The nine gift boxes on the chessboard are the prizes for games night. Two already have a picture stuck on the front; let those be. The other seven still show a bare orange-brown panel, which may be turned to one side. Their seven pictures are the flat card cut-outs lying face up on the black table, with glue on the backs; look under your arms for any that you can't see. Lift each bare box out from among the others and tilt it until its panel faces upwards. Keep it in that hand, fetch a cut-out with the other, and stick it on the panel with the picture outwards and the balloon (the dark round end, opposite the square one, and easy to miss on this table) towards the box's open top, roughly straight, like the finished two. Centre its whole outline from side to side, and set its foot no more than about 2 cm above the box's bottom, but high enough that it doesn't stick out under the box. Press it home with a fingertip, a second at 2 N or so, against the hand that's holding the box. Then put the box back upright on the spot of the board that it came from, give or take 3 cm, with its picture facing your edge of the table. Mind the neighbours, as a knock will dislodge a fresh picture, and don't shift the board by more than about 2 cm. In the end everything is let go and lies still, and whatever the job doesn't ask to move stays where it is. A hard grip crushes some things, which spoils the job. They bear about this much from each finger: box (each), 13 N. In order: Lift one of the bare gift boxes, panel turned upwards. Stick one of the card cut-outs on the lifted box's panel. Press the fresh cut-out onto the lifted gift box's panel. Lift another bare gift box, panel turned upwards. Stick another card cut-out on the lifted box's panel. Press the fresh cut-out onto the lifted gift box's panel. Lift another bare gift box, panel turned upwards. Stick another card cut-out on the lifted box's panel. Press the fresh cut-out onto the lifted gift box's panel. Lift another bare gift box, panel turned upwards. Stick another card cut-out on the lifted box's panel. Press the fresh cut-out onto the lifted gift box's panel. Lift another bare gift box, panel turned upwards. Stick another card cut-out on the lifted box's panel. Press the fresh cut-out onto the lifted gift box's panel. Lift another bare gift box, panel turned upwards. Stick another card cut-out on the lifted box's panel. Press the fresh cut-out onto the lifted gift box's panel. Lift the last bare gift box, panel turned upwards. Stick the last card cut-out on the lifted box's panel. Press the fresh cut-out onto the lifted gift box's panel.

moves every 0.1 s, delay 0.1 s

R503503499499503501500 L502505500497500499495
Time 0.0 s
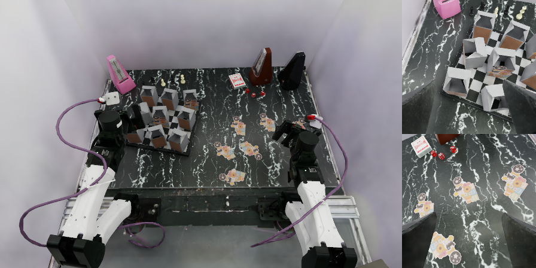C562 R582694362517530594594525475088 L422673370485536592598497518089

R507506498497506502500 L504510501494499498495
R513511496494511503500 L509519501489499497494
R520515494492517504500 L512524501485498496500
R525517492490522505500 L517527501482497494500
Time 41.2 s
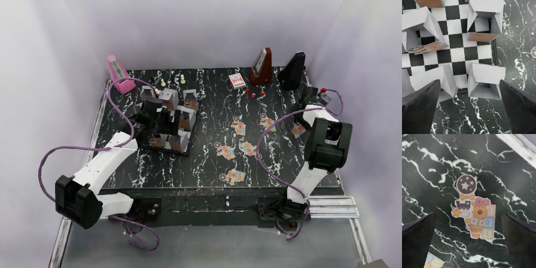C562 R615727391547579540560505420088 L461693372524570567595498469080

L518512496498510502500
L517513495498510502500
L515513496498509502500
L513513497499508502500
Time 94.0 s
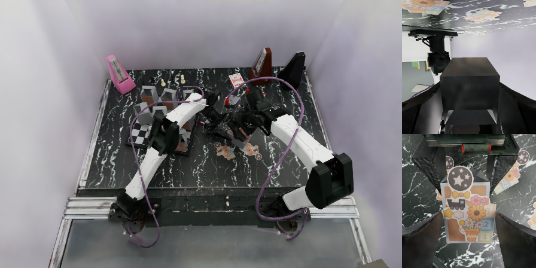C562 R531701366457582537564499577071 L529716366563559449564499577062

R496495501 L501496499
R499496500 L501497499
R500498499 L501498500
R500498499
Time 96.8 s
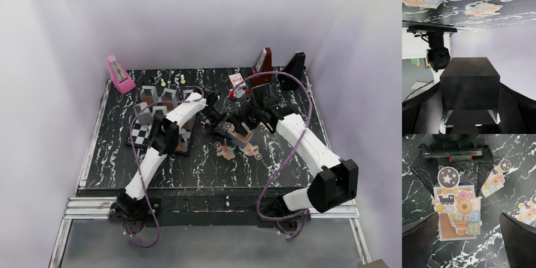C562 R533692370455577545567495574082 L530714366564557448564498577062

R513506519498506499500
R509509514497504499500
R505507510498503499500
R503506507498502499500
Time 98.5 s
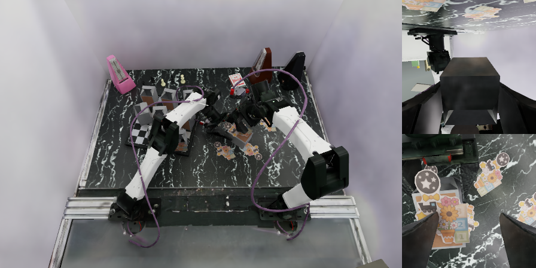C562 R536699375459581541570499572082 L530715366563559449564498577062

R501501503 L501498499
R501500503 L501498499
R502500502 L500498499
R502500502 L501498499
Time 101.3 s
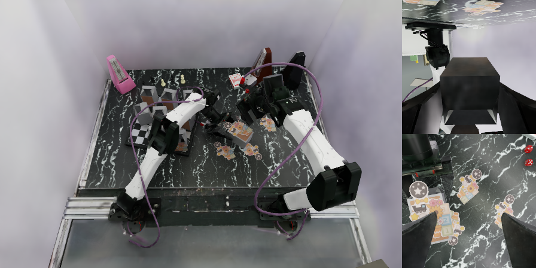C562 R542684381460569560577489563087 L530714366565556448563499577062

R519503532503516503500 L495505495510505507500
R520506530504517503500 L494503493513507508500
R519506526504516503500 L494501493513507508500
R518515522502516503500 L492497492515509509500
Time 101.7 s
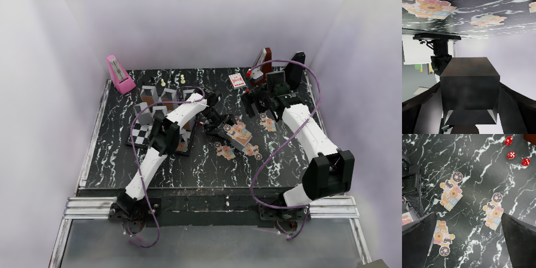C562 R549689391471569567586489549087 L528717364558563449566500575062

R517526516499515503500 L491494492517509509500
R517535512496515503500 L490492493518510509500
R520541508495515504500 L489486494519511508500
R522540506495515504500 L486484494519511508500
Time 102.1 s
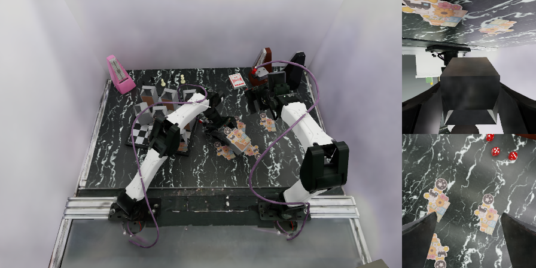C562 R555696398480569570593490536087 L527717361549573452572497569062

R523536505496514504500 L485483496519511508500
R523535503496514504500 L481480498520510508500
R522537501496513504500 L477477500521510509500
R521538498495512504500 L475476502521510508500
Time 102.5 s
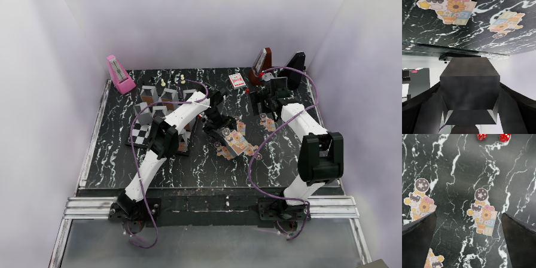C562 R564708401489572569597494522087 L523713359540582459579493561062

R519538497494512504500 L468474503522510509500
R518535496494511504500 L462474505522510510500
R513528495495509503500 L464479505519508510500
R510522494496507503500 L462479509520508510500
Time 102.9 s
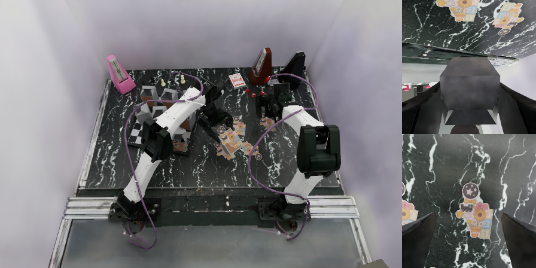C562 R570719401494575566599497512087 L517705359533589470583487554062

R507518494497506503500 L460480512520508510500
R505515494497505502500 L461483514519507509500
R502511493497503502500 L457480517520506509500
R500508492497502501500 L454479519521505508500
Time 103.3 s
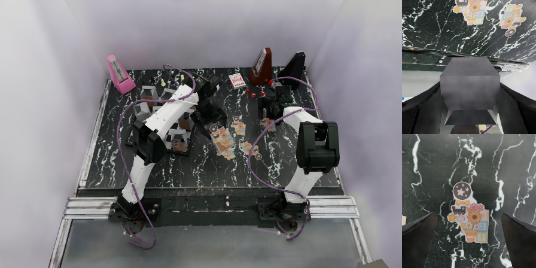C562 R574725401498577564600499505087 L507696360525595484588484544062

R498504492 L453478520521505508500
R498503492 L452477522522505508500
R498503491 L453477525523505508500
R498503491 L454480526522505508500
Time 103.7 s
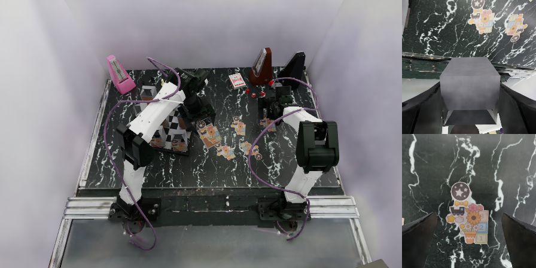C562 R575726402498577564600499504087 L495687362521598499591481538062

R498503492 L454482527523505508500
R498501494 L454483528523505507500
R498498496 L453483529524505507500
R498497497 L453482531525505507500
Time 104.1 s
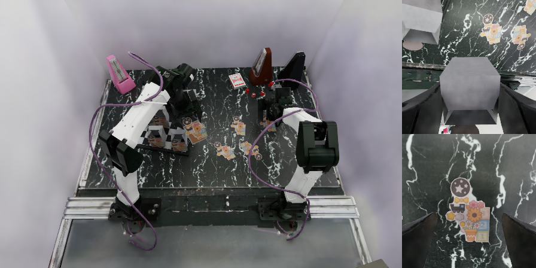C562 R575727400498578563600500503087 L482681364517598513593480530062

R498497498 L453483532525505507500
R498497498 L452484532525505508500
R499497498 L466489529520504507500
R500496499 L465491529520504507500
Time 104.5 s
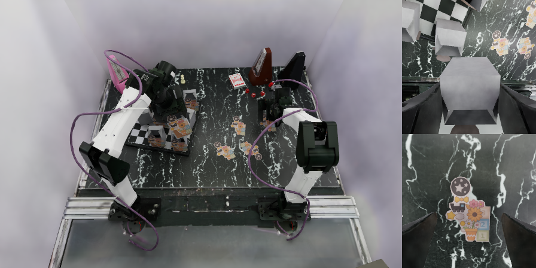C562 R575727400498578562600500503087 L470676367515595527595478524062

R500496499 L463492530521505507500
R500497500 L456493530522505507500
L451489532525504508500
L451487534527505508500
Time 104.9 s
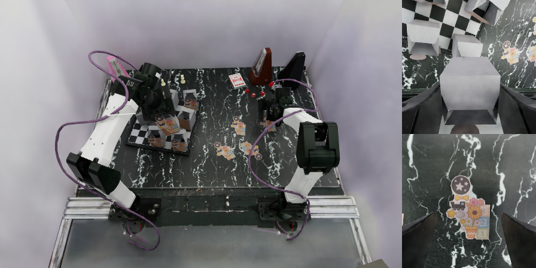C562 R575726399498578562600500503087 L459676370513592538596479517062

L454489534526505509500
L454492535526505510500
L454493535526505511500
L458494533525505511500
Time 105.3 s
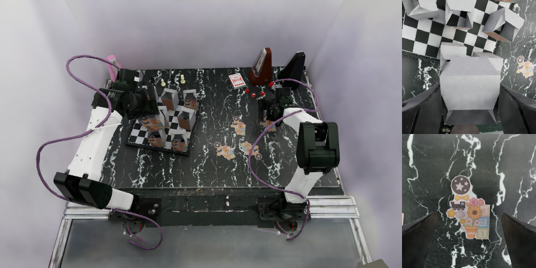C562 R575726399498578562600500503087 L445674373510584554598482510062

L458497530524505512500
L458500528523505513500
L458503525521504513500
L469498524518503511500
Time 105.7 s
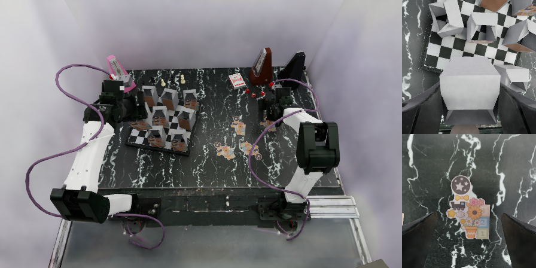C562 R575726399498578562600500503087 L431678375505575566599490504062

L474497523516503510500
L478497522514502509500
L477502519512501508500
L477501517511500508500
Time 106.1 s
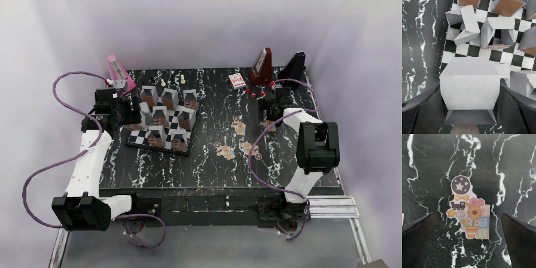C562 R575726399498578562600500503087 L424682375502570572600496501062

L481498517510500507500
L483496517510500507500
L485495517510500506500
L485496516509500505500
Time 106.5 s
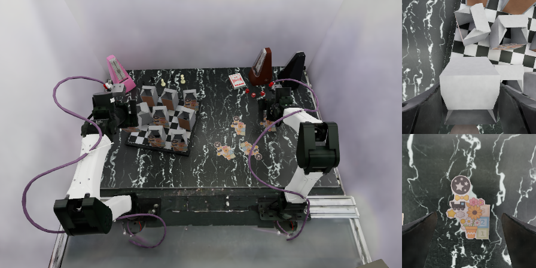C562 R575726399498578562600500503087 L420685375500568574600501500062

L485496515509499505500
L485496515508499505500
L487495515508499505500
L489493515508499504500
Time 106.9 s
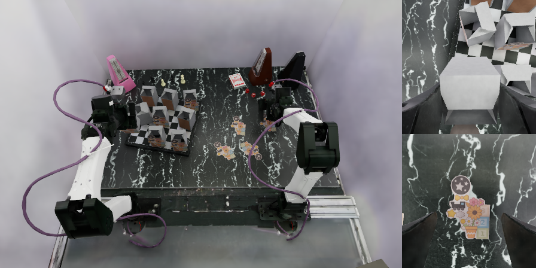C562 R575726399498578562600500503087 L418687375499567575600503499062

L490492515507499504500
L491491515507498503500
L491491515507498503500
L491491515507498503500
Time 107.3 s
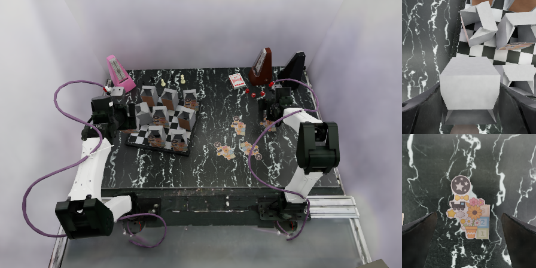C562 R575726399498578562600500503087 L418687375499566575600504499062

L491492514506498503500
L493495511504498502500
L495498508502499501500
L497500505
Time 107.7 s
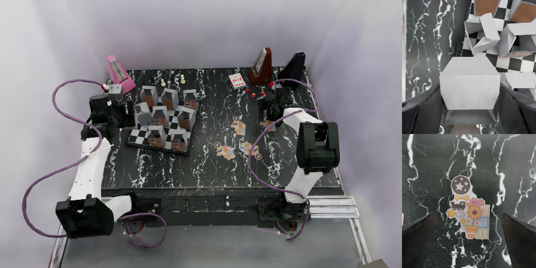C562 R575726399498578562600500503087 L416685378497562579600505500062

L498500502
hold
hold
hold
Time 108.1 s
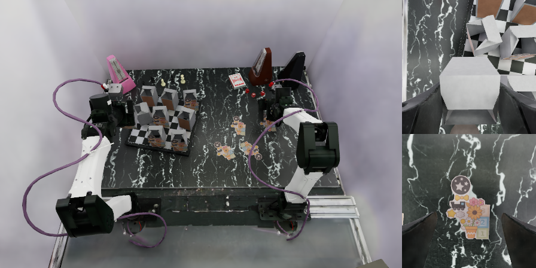C562 R575726399498578562600500503087 L416685379497561579600505500062

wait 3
L500509501497500500500
L499519503493500500500
L499533505489499499500
L499544507485500498500
L500538505487500499500
L500536503488500498500
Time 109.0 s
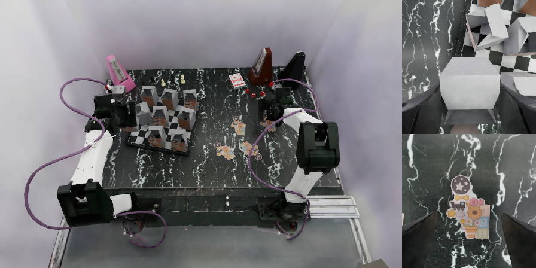C562 R575726399498578562600500503087 L415695381497570571600505500062

L501531501490500499500
L501528500491500499500
L501527499491500499500
L501524499492500499500
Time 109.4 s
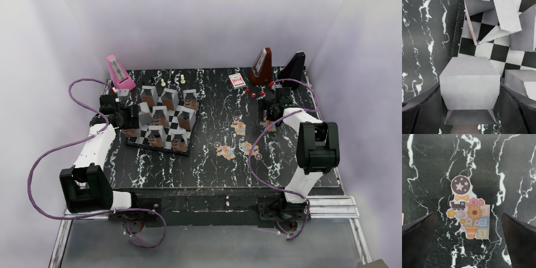C562 R575726399498578562600500503087 L415705382497578563600504500062

L501520498493500499500
L502517498494500499500
L502511498496500499500
L501509498497500499500
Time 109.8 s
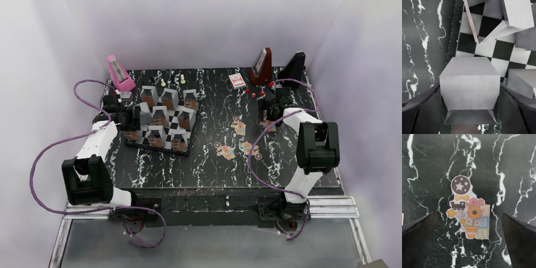C562 R575726399498578562600500503087 L415711382498582558600503499062

L501509498497500499500
L502512498496500499500
L502512498496500499500
L502511498496500499500
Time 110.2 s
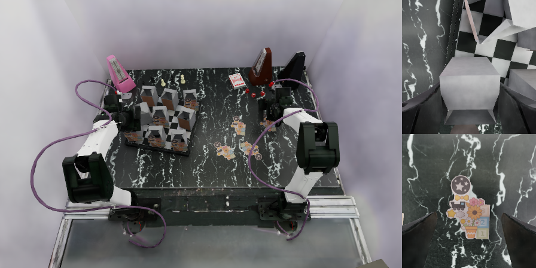C562 R575726399498578562600500503087 L415713382498583556600503499062

L502509498497500499500
L502506498
L502504498
L502503498
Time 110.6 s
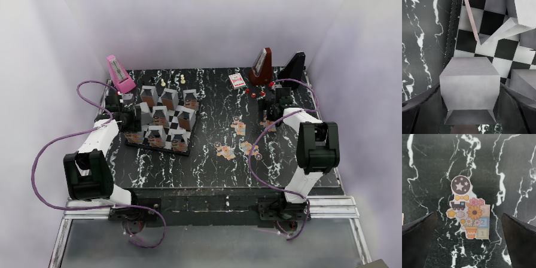C562 R575726399498578562600500503087 L415715382498584554600503499062

L502503498
L502503498
L501503498
L501503498
L501503498
L501502498
L501502498
L501501498
L501501498
L501502498
L501502498
L501501498
L501501498
L501501499
L501501499
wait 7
L501501499500500500519
L501501499500500500519
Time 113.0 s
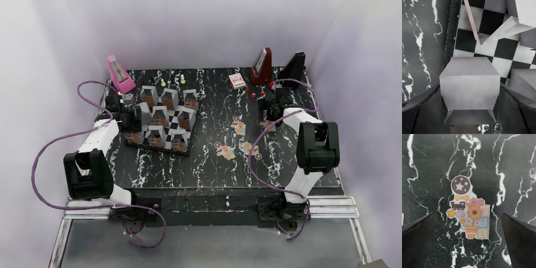C562 R575726399498578562600500503087 L415715381499585553600502499063

L500500499500500500515
hold
L500498501
L500498501
L500498501
L500497501
L500496501
L500490502503500501500
L500484502505500501500
L500470502510500502500
L500457502514500502500
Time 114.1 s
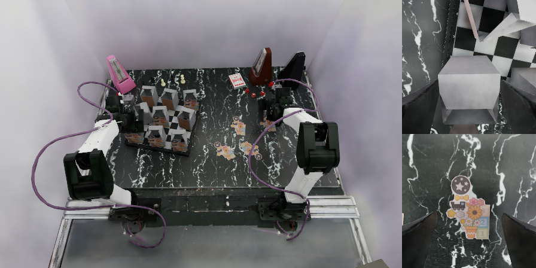C562 R575726399498578562600500503087 L415715381499585553600502499080

L500445501518500502500
L500441499519500503500
L506450507514502502500
L512459516508505501500
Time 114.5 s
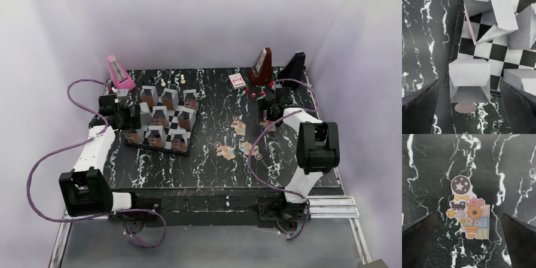C562 R575726399498578562600500503087 L415702381498576565600504499080

L518470530504506500500
L523477539504507500500
L525484542504507500500
L519488531503505500500
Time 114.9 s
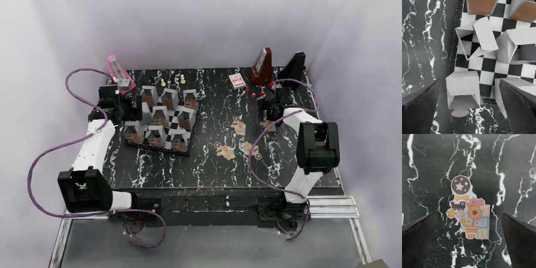C562 R575726399498578562600500503087 L420692388501571570600504494080

L520487534505505499500
L522486537507505499500
L527486544508506499500
L523488538507505499500
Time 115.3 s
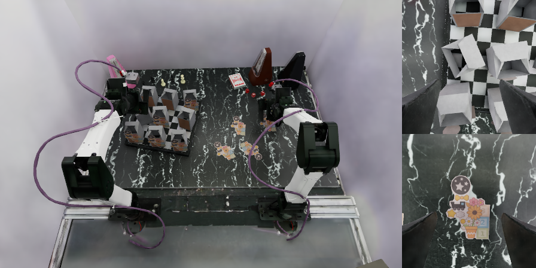C562 R575726399498578562600500503087 L427693396506571570599504488080

L524489538507505499507
L526489539508505498507
L531489545509506498505
L527491537508505498500
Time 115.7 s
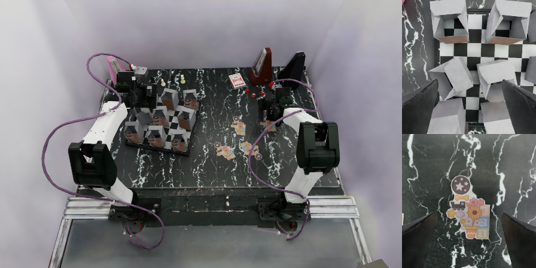C562 R575726399498578562600500503087 L434694405510571570598504482086

L528493536507506498500
L528493537507506498500
L531492542507506498500
L527493535507505499500
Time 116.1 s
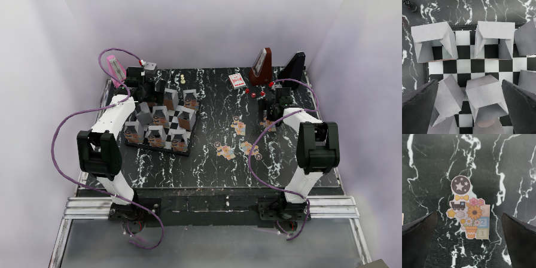C562 R575726399498578562600500503087 L442696413515570570597503477086

L525495529506505499500
L520494526506504499500
L519491528507504499500
L518492526507504499500
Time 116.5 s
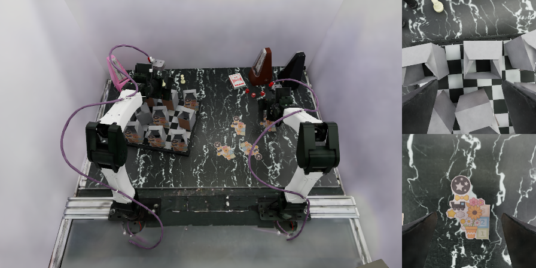C562 R575726399498578562600500503087 L448699420518569570596503472086

L516493522506503499500
L514491520506503499500
L512489519506503500500
L511489519506503500500
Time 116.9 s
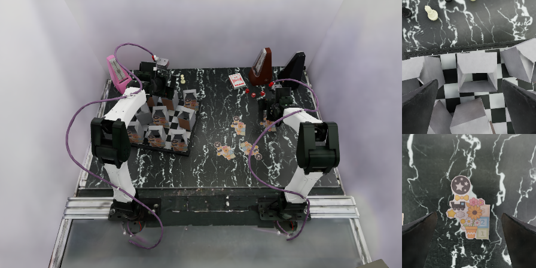C562 R575726399498578562600500503087 L452700423520569570595502470086

L512490518506503500500
L512492517505503500500
L511492515505502500500
L509491513505502500500
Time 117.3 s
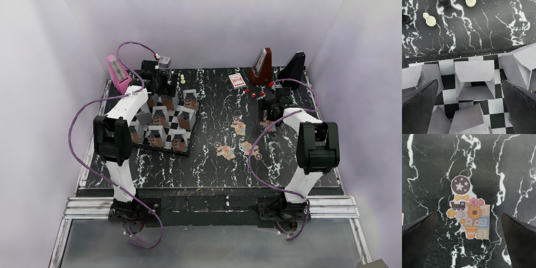C562 R575726399498578562600500503087 L453700425521568570595503469086

L506490511505502500500
L505489511505501500500
L505489511505501500500
L504489511505501500500
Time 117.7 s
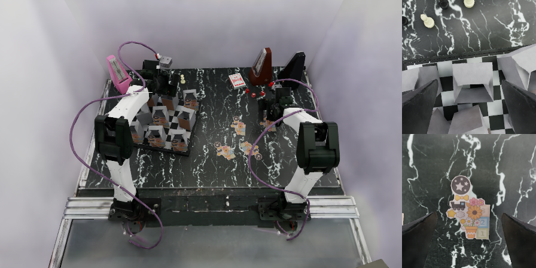C562 R575726399498578562600500503087 L454701426521568570595503469086

L504490509505501500500
L503494506504501500500
L502497503
L501499502
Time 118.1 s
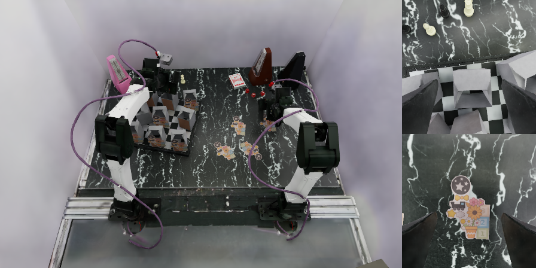C562 R575726399498578562600500503087 L455699428522566572595503468086

hold
hold
L499502499
L499502499
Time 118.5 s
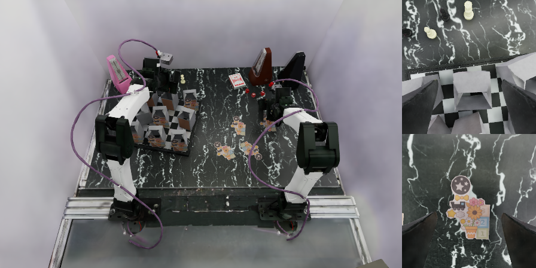C562 R575726399498578562600500503087 L456698429522564573595504468086

L499502499
L499502499
L499502499
L499502499
L499502499
L499502499
L499502498
L499502499
L500502499
L500502499
L500502498
L499502499
R499503500 L501506498498500500500
R499505500499500500500 L502510497497501500500
R499510499497500500500 L502520497495501501500
R500515498496500500500 L502529498493501501500
R500512498497500500500 L502527498493501501500
R500510498497500500500 L501527497493500501500
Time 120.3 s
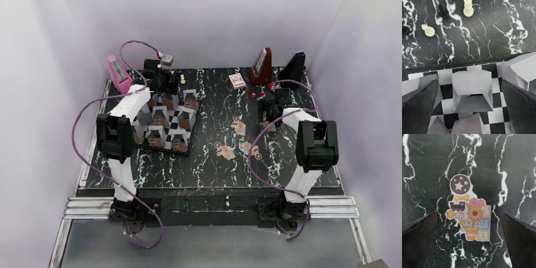C562 R575730399498580560600500503087 L456702429522567571595503468086

R500507498 L501522497495501501500
R500508498498500500500 L501519497496500501500
R500509498 L501518497495500501495
R500509497497500500500 L501518497496500501495
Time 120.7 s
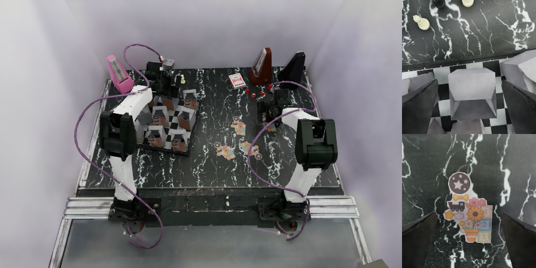C562 R575732399498581559600500503087 L456708429521570568595503468086

R500508497 L501516498496500501493
R500508496497500500500 L502512498497500500493
R500508494497500500500 L502510498497500500493
R500509493496500500500 L502509498
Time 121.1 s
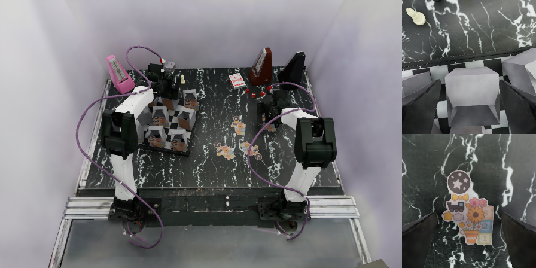C562 R575734398498582557600500503087 L456712429521572566595503468078

R500508493496500500500 L502507498
R500508493496500500500 L502505498
R500506494497500500500 L502503498
R500505494 L501503498
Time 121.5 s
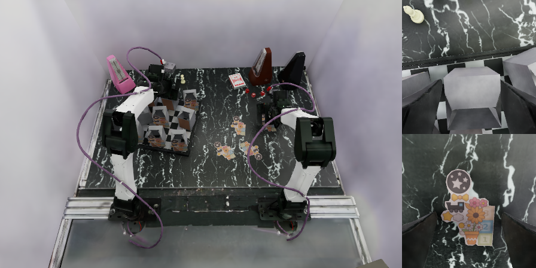C562 R575735398498583556600500503087 L456714429521573565595502467075

R500505494 L502503498
R500505494 L502503498
R500505494 L501503498
R500505494 L501503498
R500505494 L500503498
R500505494 L499502499
R500505494
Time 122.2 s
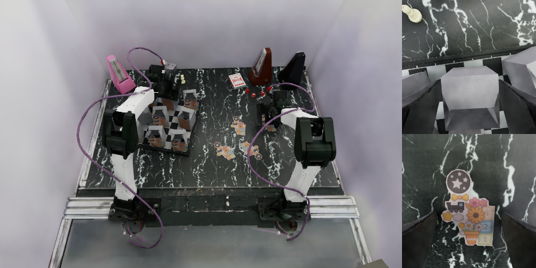C562 R575735398498583556600500503087 L456714428521573565594502467075

R500505494
R500505494
R500505495
R500505495
R500504495
R500504495
R500504495
R500504495
R500504495 L501499500500500500495
R500504495 L501499500500500500495
R500504495498500499495 L500499500500500500493
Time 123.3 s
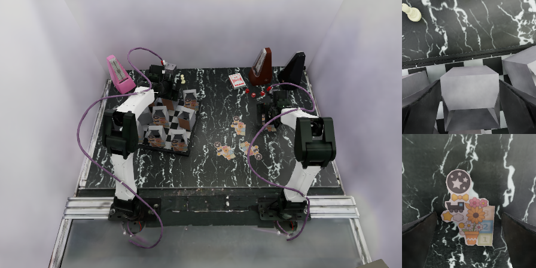C562 R575735398498583556600500503087 L456715428521573565594502467072

R500504495498500499495 L500499500500500500493
R500504495498500499493 L500499501500500500493
R500504496498500500493 L500499501500500500493
R499504496498500500495 L500499501500500500494
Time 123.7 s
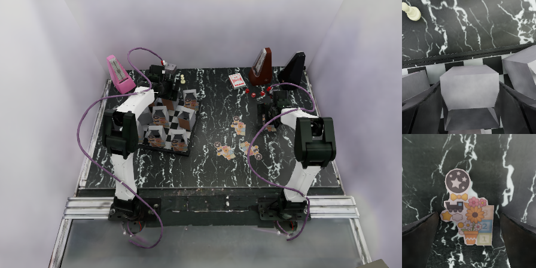C562 R575735398499583556600500503082 L456715428521574564594502467064

R499504496498500500493 L500498501
R499504496498500500493 L500498501
R499503497499500500495 L500498501
R499503497499500500493 L500498501501500500507
